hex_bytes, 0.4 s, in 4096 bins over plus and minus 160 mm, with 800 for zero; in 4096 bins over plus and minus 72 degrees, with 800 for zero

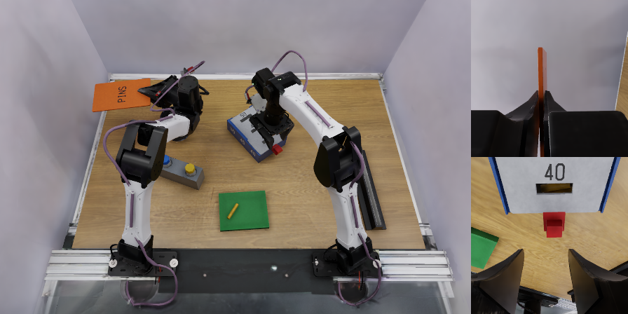R 121 863 543, -7 100 7, 80 1 60, 52. L -307 776 684, -84 1 54, 0 100 0, 4. Camera 979, -1 87 49, 100 1 0

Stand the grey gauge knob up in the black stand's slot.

7FE8037FE800800800679800800800800800800FFF
